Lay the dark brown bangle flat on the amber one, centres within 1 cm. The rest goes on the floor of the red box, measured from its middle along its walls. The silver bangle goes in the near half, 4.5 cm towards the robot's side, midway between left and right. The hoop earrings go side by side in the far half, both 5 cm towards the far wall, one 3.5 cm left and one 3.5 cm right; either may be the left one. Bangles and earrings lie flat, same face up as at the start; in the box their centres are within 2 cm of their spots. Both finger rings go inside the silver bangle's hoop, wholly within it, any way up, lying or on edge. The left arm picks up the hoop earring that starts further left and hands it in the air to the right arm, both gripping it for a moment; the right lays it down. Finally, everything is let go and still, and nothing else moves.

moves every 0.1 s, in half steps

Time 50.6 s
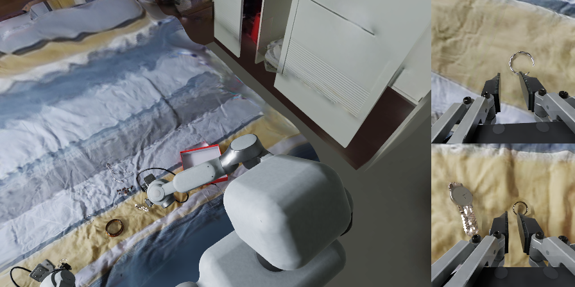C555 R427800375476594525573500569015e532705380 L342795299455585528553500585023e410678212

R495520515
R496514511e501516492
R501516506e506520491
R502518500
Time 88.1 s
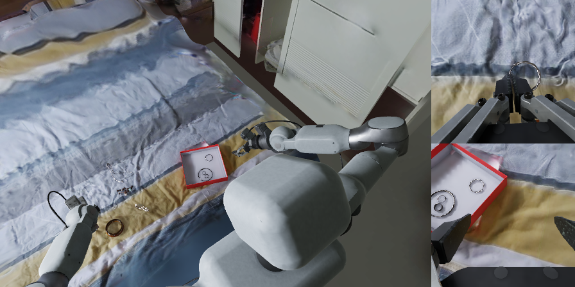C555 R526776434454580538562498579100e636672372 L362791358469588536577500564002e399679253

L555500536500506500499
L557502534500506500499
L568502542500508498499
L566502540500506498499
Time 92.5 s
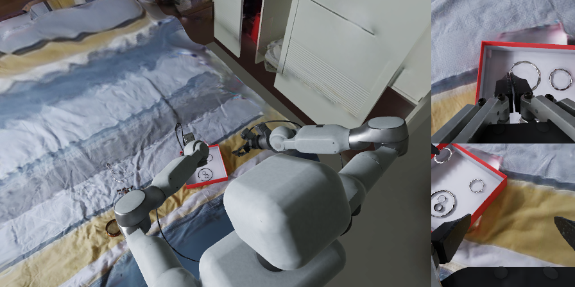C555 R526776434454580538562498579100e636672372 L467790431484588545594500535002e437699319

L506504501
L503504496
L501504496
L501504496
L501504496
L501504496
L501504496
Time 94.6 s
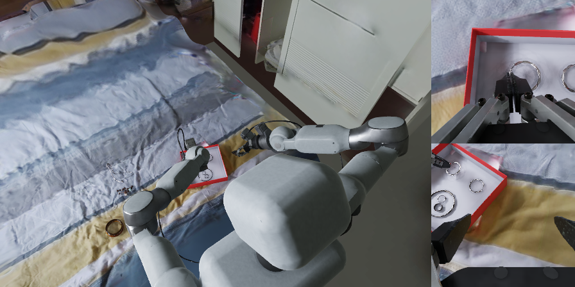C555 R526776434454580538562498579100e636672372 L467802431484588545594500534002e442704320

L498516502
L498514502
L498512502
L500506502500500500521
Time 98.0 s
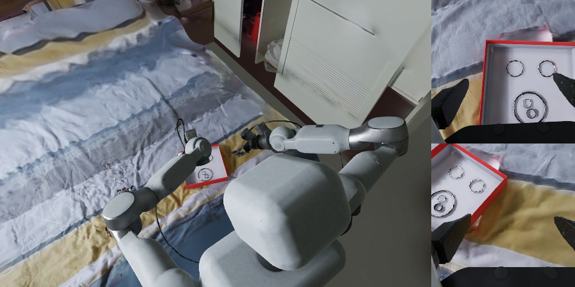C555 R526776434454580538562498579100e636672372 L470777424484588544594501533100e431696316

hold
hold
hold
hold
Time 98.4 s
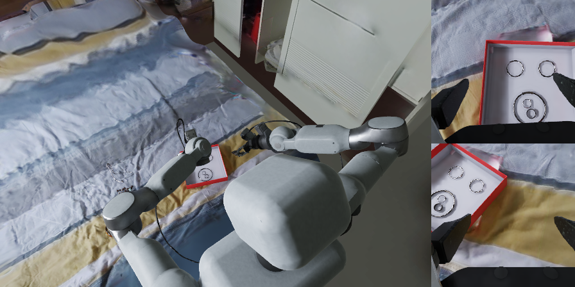C555 R526776434454580538562498579100e636672372 L470777424484588544594501533100e431696316

hold
hold
hold
hold
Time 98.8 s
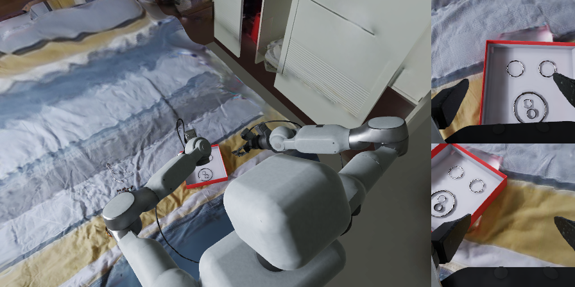C555 R526776434454580538562498579100e636672372 L470777424484588544594501534100e431696316

done
